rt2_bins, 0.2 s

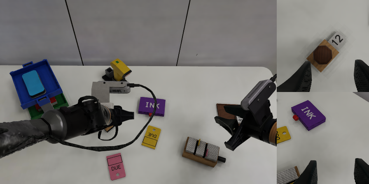R 303 -220 164, 66 51 -55, 67 -73 14, 37. L 343 104 104, 51 -5 -86, -4 -100 4, 44. Camera -2 20 688, 59 -1 -80, -2 -100 0

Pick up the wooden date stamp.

0 128 128 128 128 128 128 160 128 128 128 129 128 128 144
